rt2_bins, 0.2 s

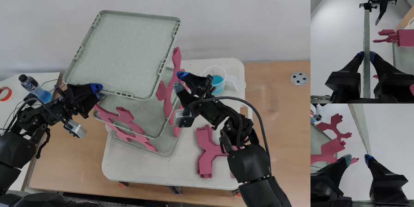R 380 -64 392, 63 76 14, 19 -34 92, 34. L 329 124 431, 51 -86 -2, 0 2 -100, 13. Camera -3 -203 993, 44 27 -86, 14 -96 -23

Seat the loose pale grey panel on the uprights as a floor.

0 134 126 135 114 117 130 161 128 130 128 130 128 129 255
